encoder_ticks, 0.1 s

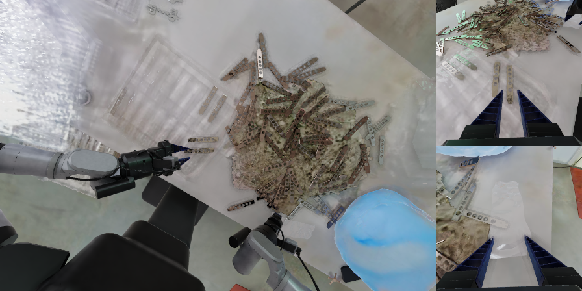R joints -52 -71 100 -130 -27 93 79, 189 -406 12, 17 -62 -77, -97 -26 0, 68. L joints -22 71 -69 -133 -5 28 41, 257 80 55, 45 -62 -64, -81 -58 -1, 34. Camera 449 70 756, -15 -10 -98, 54 -84 0
1452,1245,3183,570,1746,3112,2948,68,1803,2855,1266,534,1992,2368,2511,34

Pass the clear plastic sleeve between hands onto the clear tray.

1452,1245,3183,570,1746,3112,2948,26,1803,2855,1266,534,1992,2368,2511,34
